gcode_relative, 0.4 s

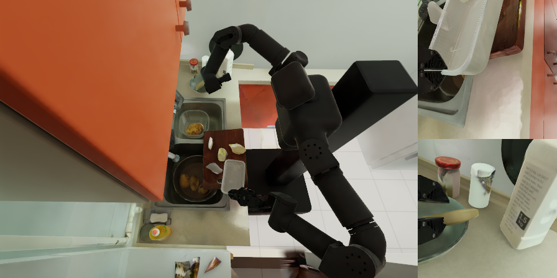R 383 -537 91, 14 -82 -55, -39 46 -79, 21. L 255 263 80, 50 -32 -80, 8 94 -32, 2. Camera 370 481 1120, 1 -46 -89, -100 -1 0

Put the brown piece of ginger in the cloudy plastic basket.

T1 G91 G1 X-5.0 Y31.8 Z20.8 A0.0 B0.0 C0.0 S21.8
T2 G91 G1 X0.0 Y0.0 Z0.0 A0.0 B0.0 C0.0 S0.0
